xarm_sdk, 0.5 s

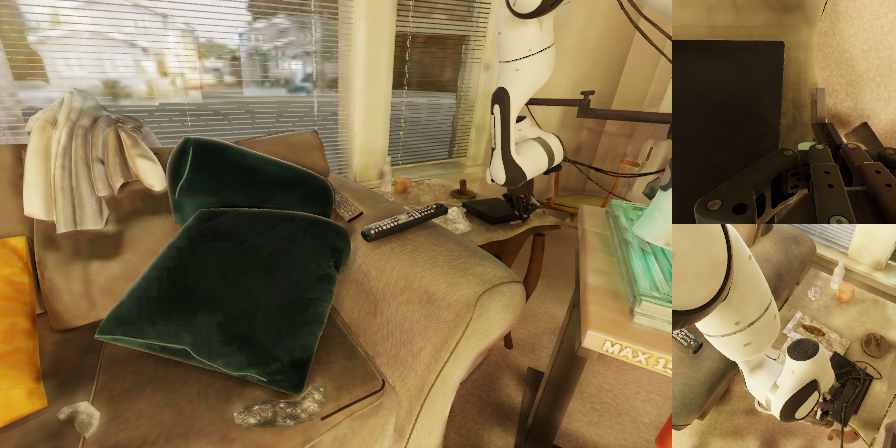R 265 -377 26, -23 -33 -92, -84 55 1, 6. Camera 224 786 462, 51 -75 -42, -83 -56 0
arm.set_servo_cartesian([264.6, -377.0, 26.3, 179.6, -23.7, -123.0])
arm.set_gripper_position(58)

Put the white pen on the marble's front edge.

arm.set_servo_cartesian([261.2, -394.3, 17.5, 179.7, -25.2, -122.7])
arm.set_gripper_position(2)
